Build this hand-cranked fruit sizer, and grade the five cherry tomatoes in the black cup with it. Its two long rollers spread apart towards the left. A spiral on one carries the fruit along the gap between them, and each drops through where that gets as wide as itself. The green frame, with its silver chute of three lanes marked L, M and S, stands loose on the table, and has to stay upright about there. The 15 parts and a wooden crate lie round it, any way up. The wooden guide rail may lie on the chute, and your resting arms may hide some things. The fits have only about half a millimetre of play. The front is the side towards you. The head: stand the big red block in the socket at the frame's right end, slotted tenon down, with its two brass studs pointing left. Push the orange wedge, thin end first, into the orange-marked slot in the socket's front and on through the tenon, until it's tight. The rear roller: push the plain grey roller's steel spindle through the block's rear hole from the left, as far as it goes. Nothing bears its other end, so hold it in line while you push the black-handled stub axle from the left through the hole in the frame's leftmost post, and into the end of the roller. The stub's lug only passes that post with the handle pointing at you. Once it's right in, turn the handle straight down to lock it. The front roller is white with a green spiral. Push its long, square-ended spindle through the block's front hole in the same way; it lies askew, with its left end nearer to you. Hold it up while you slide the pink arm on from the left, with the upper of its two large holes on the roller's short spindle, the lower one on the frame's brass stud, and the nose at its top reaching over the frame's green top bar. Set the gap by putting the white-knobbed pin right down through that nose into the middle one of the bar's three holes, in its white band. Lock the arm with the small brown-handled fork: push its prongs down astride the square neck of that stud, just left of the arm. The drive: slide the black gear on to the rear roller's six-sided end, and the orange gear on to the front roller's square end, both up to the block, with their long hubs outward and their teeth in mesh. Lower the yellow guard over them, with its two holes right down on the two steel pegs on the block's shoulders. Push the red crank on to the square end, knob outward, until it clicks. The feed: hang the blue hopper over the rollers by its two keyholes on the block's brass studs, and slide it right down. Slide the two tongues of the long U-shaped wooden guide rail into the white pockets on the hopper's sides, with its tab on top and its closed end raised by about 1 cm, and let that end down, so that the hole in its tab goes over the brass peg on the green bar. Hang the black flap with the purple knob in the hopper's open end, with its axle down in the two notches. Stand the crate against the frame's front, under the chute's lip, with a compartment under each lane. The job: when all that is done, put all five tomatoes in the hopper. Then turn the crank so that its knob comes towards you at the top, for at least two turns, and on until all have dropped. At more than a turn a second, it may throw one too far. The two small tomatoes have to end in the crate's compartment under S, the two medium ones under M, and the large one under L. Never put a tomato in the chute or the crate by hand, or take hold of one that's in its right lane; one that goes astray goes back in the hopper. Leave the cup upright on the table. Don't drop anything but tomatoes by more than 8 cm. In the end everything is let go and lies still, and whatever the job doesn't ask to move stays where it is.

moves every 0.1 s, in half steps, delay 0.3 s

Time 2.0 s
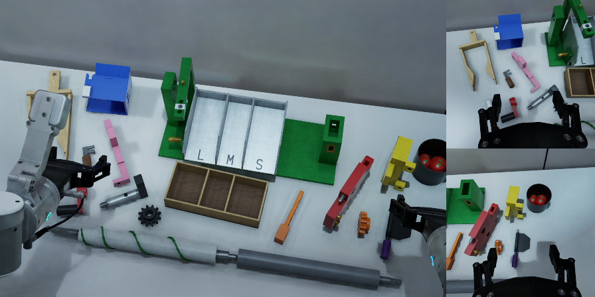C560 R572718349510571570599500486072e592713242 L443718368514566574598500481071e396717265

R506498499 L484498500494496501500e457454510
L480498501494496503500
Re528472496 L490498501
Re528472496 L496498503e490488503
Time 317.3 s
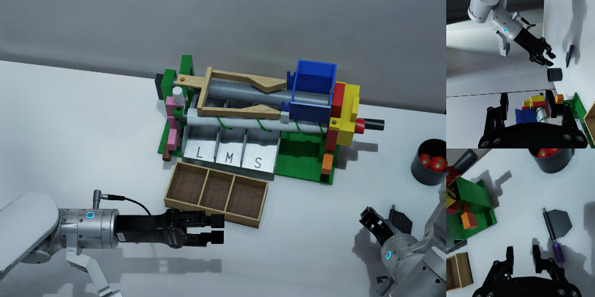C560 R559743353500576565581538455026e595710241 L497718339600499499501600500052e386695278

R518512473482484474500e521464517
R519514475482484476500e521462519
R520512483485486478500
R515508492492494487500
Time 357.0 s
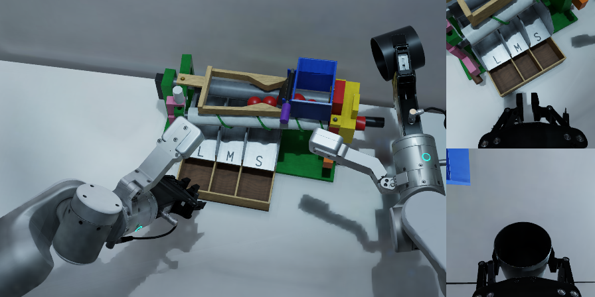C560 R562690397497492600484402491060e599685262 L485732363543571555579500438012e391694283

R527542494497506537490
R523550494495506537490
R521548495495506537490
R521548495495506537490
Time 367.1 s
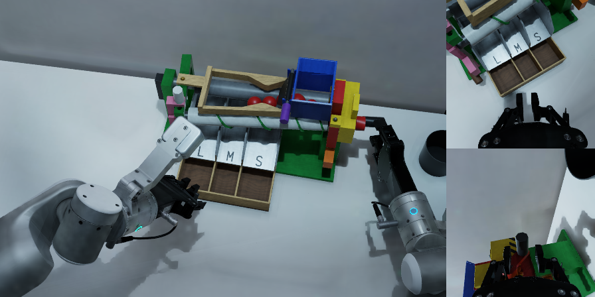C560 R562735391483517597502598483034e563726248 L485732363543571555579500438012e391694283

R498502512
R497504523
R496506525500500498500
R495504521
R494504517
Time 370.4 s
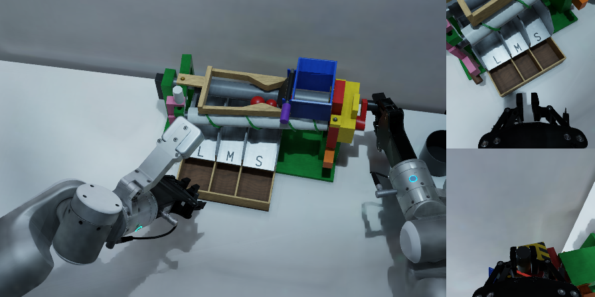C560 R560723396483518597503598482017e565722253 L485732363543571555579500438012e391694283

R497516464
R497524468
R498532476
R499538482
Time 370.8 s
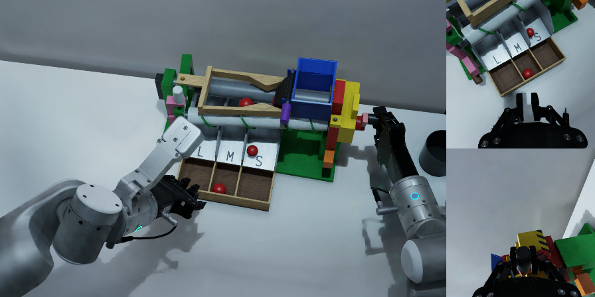C560 R559723389483517597502599483017e566725247 L485732363543571555579500438012e391694283

R501544492
R502550500
R501552510
R501542518
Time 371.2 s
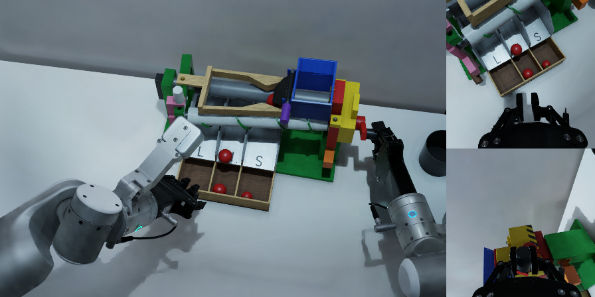C560 R559727386483516597502599485017e566727243 L485732363543571555579500438012e391694283

R502526528
R503518534
R502506538
R502496540
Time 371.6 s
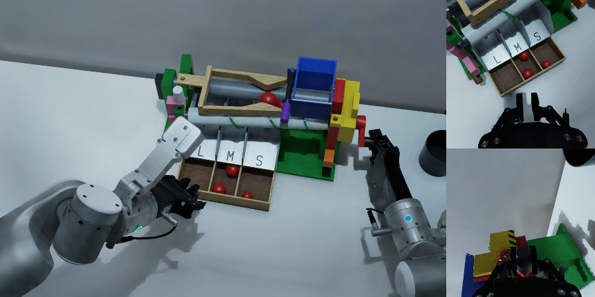C560 R560736388483517597502599483017e566726245 L485732363543571555579500438012e391694283

R500484538
R499474536
R498464529
R498458525
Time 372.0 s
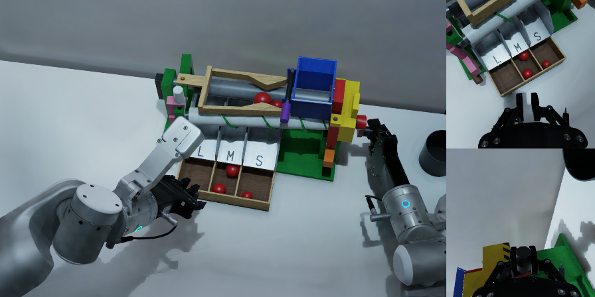C560 R561738396483518597502598482017e565723252 L485732363543571555579500438012e391694283

R496450515
R493448507
R491452493
R494460485
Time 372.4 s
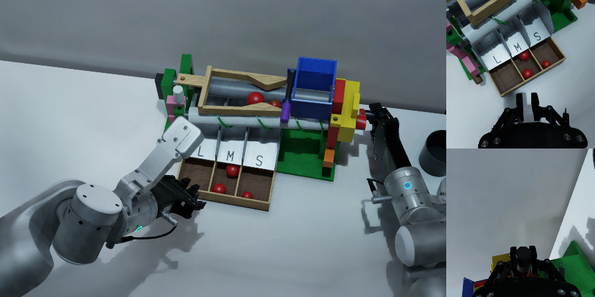C560 R561733400484519597503598482017e565720257 L485732363543571555579500438012e391694283

R494470475
R493474469
R495484464
R494492462
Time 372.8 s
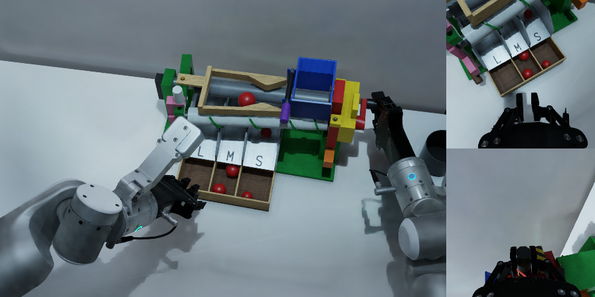C560 R560725399483518597503598482017e565721256 L485732363543571555579500438012e391694283

R496504462
R496512462
R497522468
R498530472
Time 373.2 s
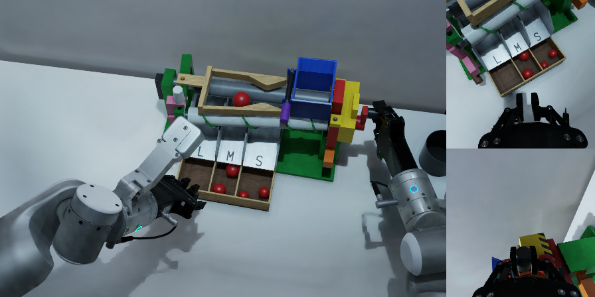C560 R559722392483517597503598483017e566724250 L485732363543571555579500438012e391694283

R501536482
R502542488
R502546498
R503554506
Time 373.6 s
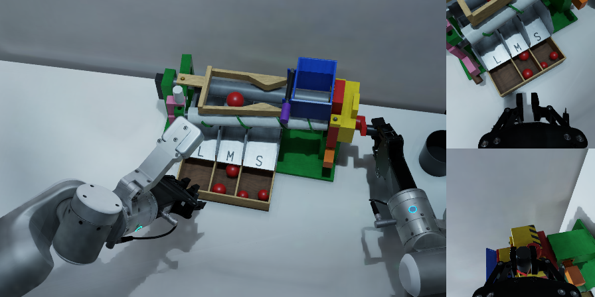C560 R559726387483516597502599484017e566727244 L485732363543571555579500438012e391694283

R502548516
R502530526
R501520532
R501512536
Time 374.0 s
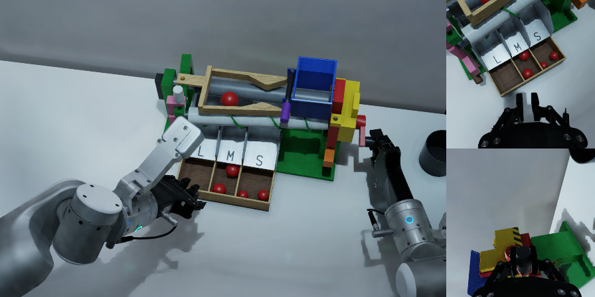C560 R560734387483517597502599483017e566727244 L485732363543571555579500438012e391694283

R502498538
R502488538
R499476536
R499468533
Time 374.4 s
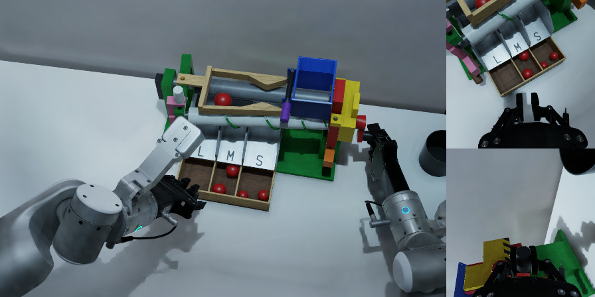C560 R560738393483518597502598483017e565724250 L485732363543571555579500438012e391694283

R498460525
R497452519
R493448509
R492444501
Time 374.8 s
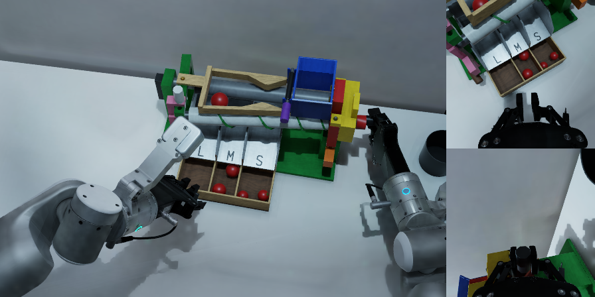C560 R561736399484519597503598481017e565721256 L485732363543571555579500438012e391694283

R492458487
R493466479
R494474471
R493480467
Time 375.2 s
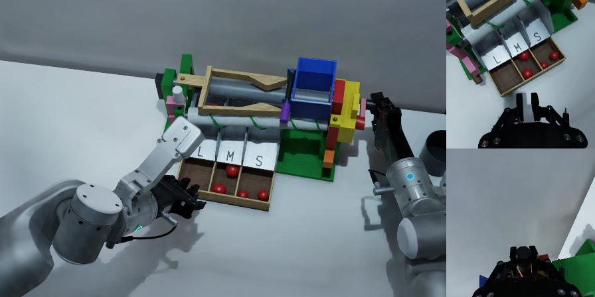C560 R560727400483518597503598482017e565720257 L485732363543571555579500438012e391694283

R494490462
R494498460
R496510462
R497518464
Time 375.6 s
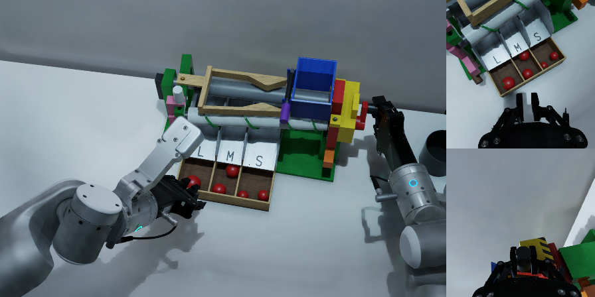C560 R559722395483518597503598483017e565723252 L485732363543571555579500438012e391694283

R498528472
R499534478
R500540488
R501546494
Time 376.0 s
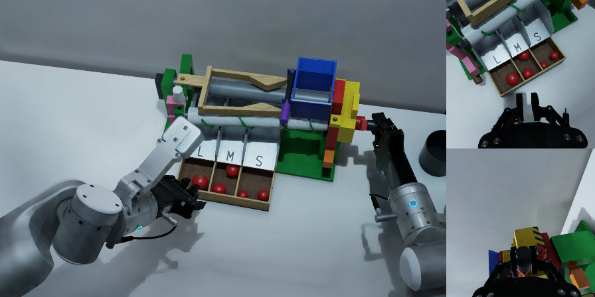C560 R559724388483517597502599483017e566726246 L485732363543571555579500438012e391694283

R503552504
R501556510
R501534522
R500526530
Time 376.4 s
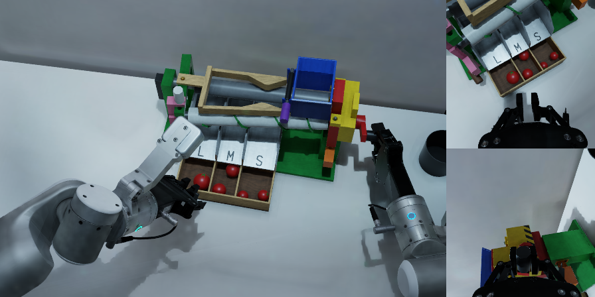C560 R559730386483516597502599484017e565727243 L485732363543571555579500438012e391694283

R501514532
R500504530
R500498526
R500496514
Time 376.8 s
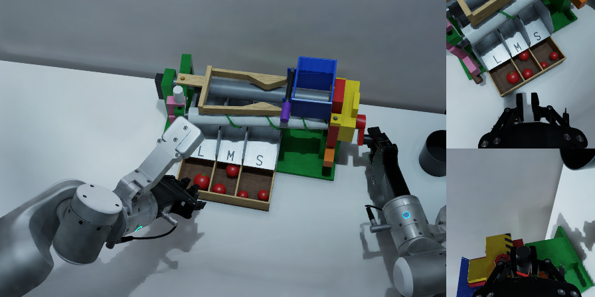C560 R560737391483517597502598483017e565726247 L485732363543571555579500438012e391694283

R500492512
R498492514
R498490516
R498490512
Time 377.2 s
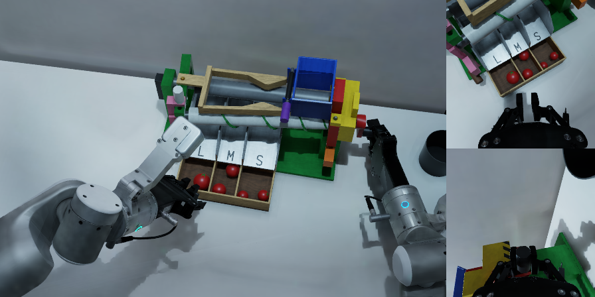C560 R560738395483518597502598482017e565724251 L485732363543571555579500438012e391694283

R498488510
R498486510
R497488509
R497490505
